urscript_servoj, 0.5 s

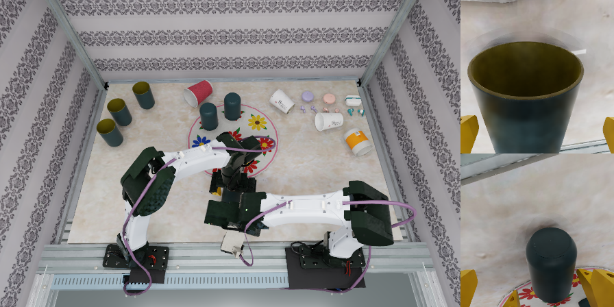R joints 80 91 64 -53 16 -86, 96 -9 98, 30 12 -95, 23 96 19, 87. L joints -51 114 86 -64 10 -45, 192 -3 62, -18 -7 -98, -13 -99 10, 92. Camera -162 -1 955, 50 1 -87, 0 -100 -1
servoj([1.3914, 1.5858, 1.1126, -0.9264, 0.2830, -1.4989]) # right
rq_move(18) # right
servoj([-0.8879, 1.9817, 1.4936, -1.1104, 0.1820, -0.7850]) # left
rq_move(4) # left

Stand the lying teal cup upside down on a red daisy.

servoj([1.4269, 1.7325, 1.2157, -0.9619, 0.3995, -1.5625]) # right
rq_move(17) # right
servoj([-0.8772, 1.7918, 1.5368, -1.3009, -0.0254, -0.8279]) # left
rq_move(0) # left
